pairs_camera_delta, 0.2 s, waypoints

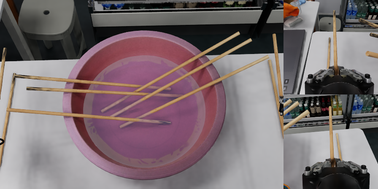R 427 9 1136, -2 -29 96, 100 4 3, 9. L -427 73 1094, 1 -25 97, 100 -4 -2, 9. Camera 1150, 0 -45 -89

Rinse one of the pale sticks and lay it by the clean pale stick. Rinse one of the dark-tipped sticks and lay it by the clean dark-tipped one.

R: position x=+4 y=+32 z=+50 rotation rx=-3.8 ry=+0.9 rz=-2.1 grip=-9 | L: position x=+7 y=+33 z=+58 rotation rx=-2.5 ry=-1.0 rz=+1.1 grip=-9
